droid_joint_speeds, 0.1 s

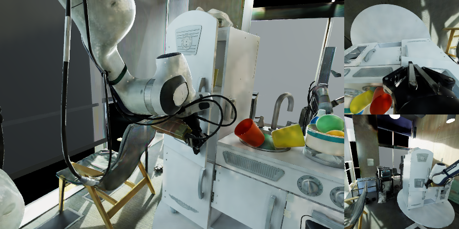R joints 0 -3 -13 -141 -13 163 15, 563 -117 -30, 39 -13 -91, 29 96 -1, 2. Camera -49 -356 265, 85 47 -25, 49 -87 4

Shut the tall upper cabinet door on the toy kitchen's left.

[-0.03, 0.16, 0.03, 0.21, 0.21, -0.05, -0.23, 0.99]
